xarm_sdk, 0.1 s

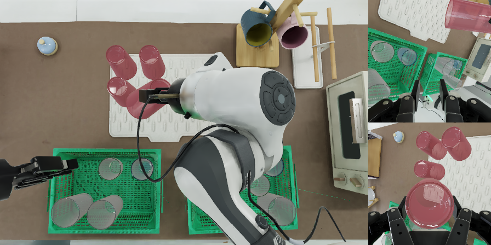R 586 39 296, 22 53 -82, 14 -85 -51, 68. L 414 228 339, 11 -63 -77, 35 -70 62, 32. Camera 453 -16 879, 11 -2 -99, -1 -100 2
right.set_servo_cartesian([585.7, 38.7, 295.7, -148.3, -15.2, 0.4])
right.set_gripper_position(661)
left.set_servo_cartesian([413.7, 228.4, 338.6, 140.9, 8.0, 19.9])
left.set_gripper_position(307)

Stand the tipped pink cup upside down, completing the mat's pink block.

right.set_servo_cartesian([622.3, 53.8, 301.0, -160.8, -17.1, 3.3])
right.set_gripper_position(275)
left.set_servo_cartesian([373.5, 251.3, 302.2, 155.1, 5.3, 25.3])
left.set_gripper_position(305)
